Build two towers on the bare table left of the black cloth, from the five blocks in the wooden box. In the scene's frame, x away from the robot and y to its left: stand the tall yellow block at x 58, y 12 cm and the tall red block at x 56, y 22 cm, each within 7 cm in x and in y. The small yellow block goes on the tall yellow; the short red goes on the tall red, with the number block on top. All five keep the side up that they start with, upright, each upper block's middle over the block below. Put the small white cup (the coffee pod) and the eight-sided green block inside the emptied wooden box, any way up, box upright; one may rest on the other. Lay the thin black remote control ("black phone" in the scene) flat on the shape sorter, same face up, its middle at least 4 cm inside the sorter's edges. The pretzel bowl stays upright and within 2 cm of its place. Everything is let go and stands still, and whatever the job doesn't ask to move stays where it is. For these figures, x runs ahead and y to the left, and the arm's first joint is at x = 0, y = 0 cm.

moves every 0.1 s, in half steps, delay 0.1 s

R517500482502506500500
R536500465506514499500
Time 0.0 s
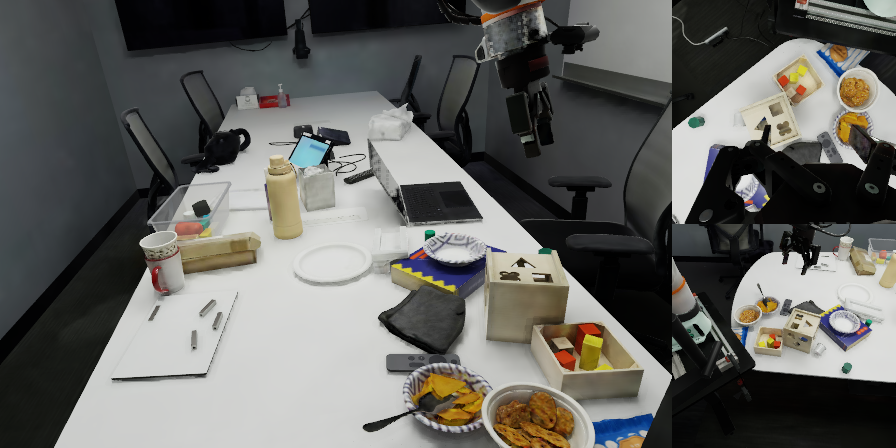C525 R579560433523595479441496420088e608456342

R555500445510524499500
R569496431514530500500
R569492427516530500500
R567512429520534501463
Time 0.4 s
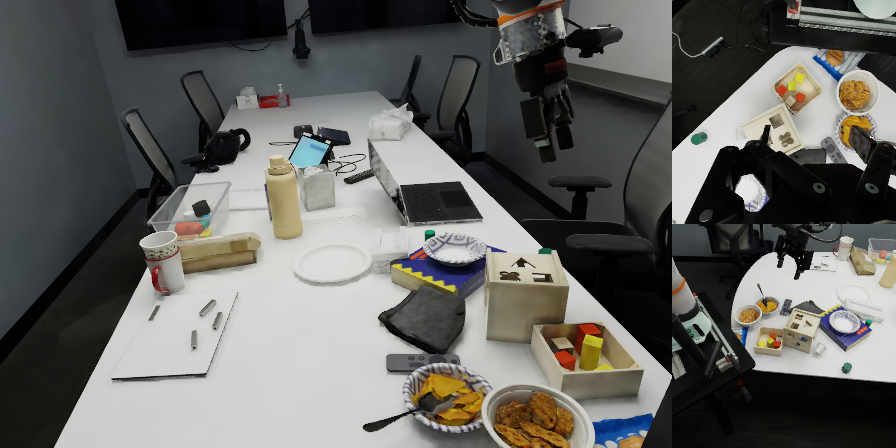C525 R586561427522595477433498426088e612455337

R561532432522538501463
R551542443520536501466
R540560451518538501476
R532572462518540501486
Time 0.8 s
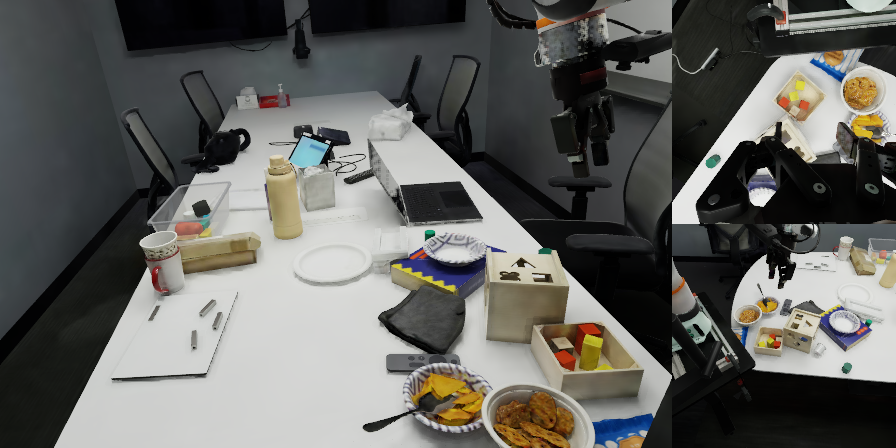C525 R594565418519596481421503439060e618455326

R524564473516534500500
R522572477516538500500
R521576481518542501500
R518562486516536500500
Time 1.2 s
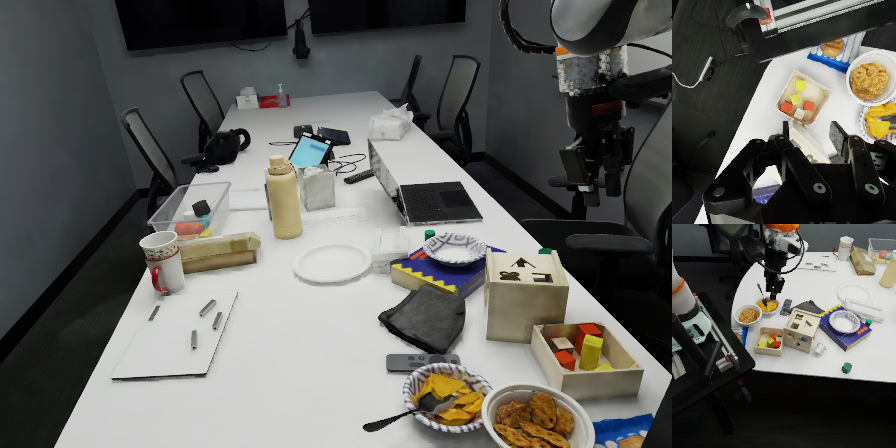C525 R597576414515598484411506455051e620455324

R516570488514538500500
R516578490516542500500
R513564494512536500500
R515574494512538500500
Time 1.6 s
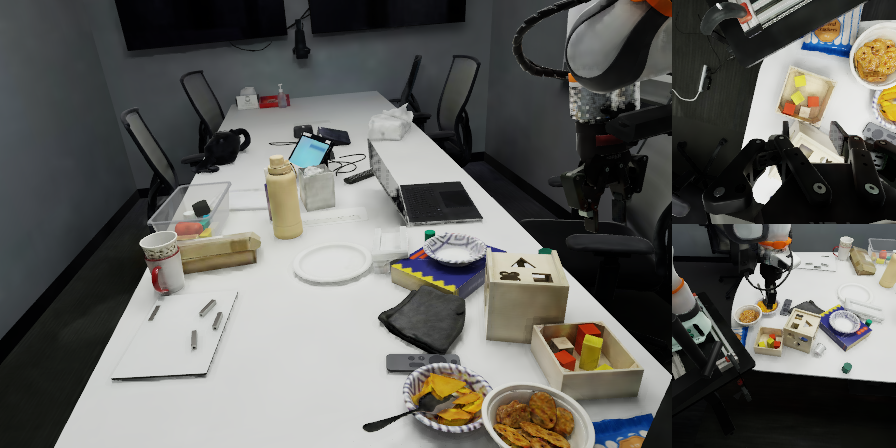C525 R598586412511599488404507473051e619455325

R513580496512542500500
R512568498510536499500
R513576496508538499500
R510582499510540501500
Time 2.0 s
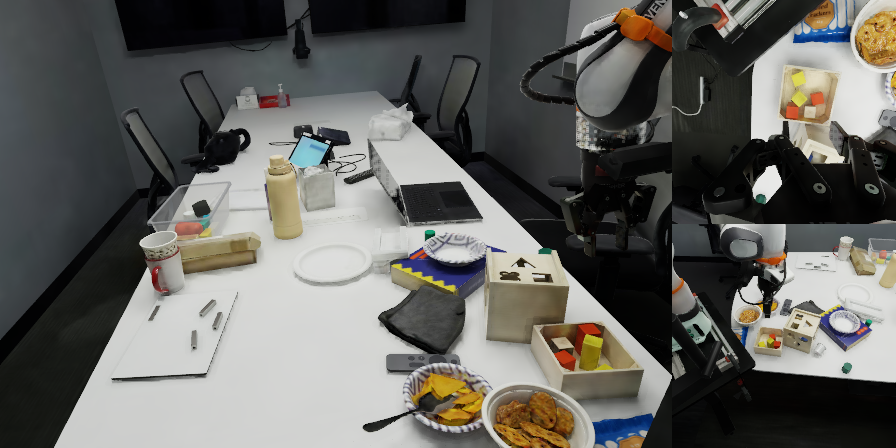C525 R599597411508599491401508491051e616455330

R510572501508536501500
R510580497508538503500
R508588499508542503500
R506580499508538503500
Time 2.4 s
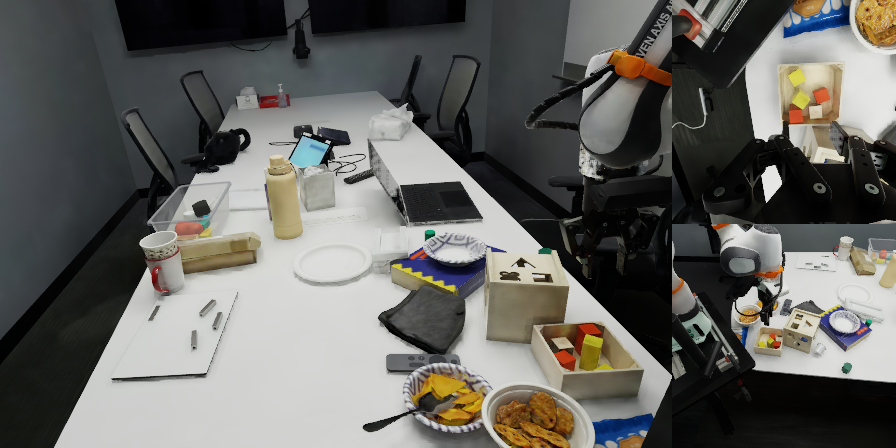C525 R600607411506600495401506509051e612455340

R507590497506538503500
R506590499506538503500
R506588501506536503500
R502574500504526503500
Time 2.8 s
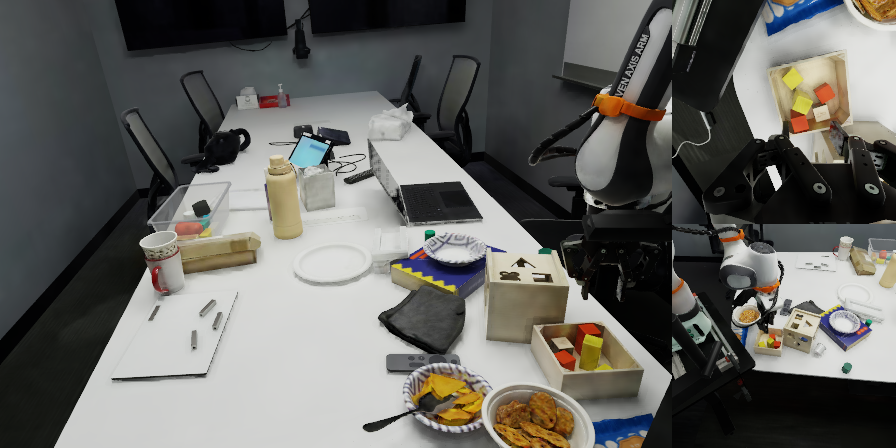C525 R601619411502600498404503528051e607458353

R502566500502518502500
R505554505502514502500
R504546511502510502500
R504538513502508500500
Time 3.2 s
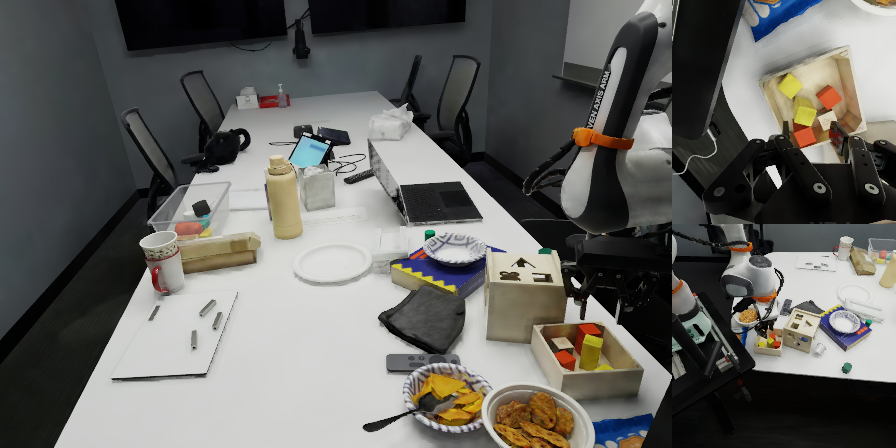C525 R601628409501600499408502539051e602463365

R503532510502506500500
R499528510502506500500
R499526508
R499524508502506502500
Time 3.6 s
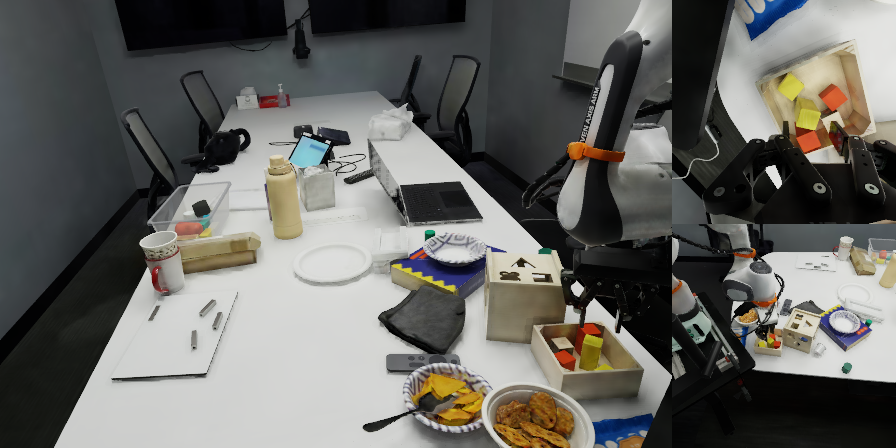C525 R601633410501600499409502541051e602467371

R499524508502506502500
R499518508502506502500
R499514508
R497508508
